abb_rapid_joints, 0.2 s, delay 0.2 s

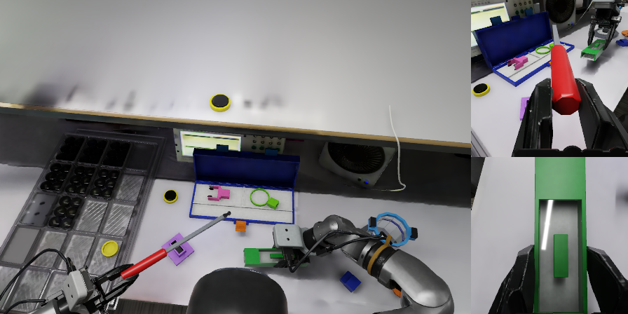R joints -76 -70 86 -9 50 8 51, 241 -70 57, -11 60 -79, 99 15 -3, 38. L joints 78 68 38 -17 -77 -40 -64, 144 228 153, 66 -74 -11, -75 -66 -4, 18. Camera -23 10 820, 57 5 -82, 10 -99 1
T_ROB_R: MoveAbsJ [-75.8,-69.8,85.5,-8.6,49.8,8.0,51.4], vmax, fine, tool0;
T_ROB_R: g_MoveTo 38.2;
T_ROB_L: MoveAbsJ [78.0,68.3,37.7,-16.8,-76.8,-39.8,-63.8], vmax, fine, tool0;
T_ROB_L: g_MoveTo 17.9;

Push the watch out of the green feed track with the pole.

T_ROB_R: MoveAbsJ [-74.0,-68.6,88.5,-26.7,53.3,27.7,27.1], vmax, fine, tool0;
T_ROB_R: g_MoveTo 0.0;
T_ROB_L: MoveAbsJ [64.9,59.4,21.6,-20.4,-71.2,-45.3,-39.2], vmax, fine, tool0;
T_ROB_L: g_MoveTo 0.0;
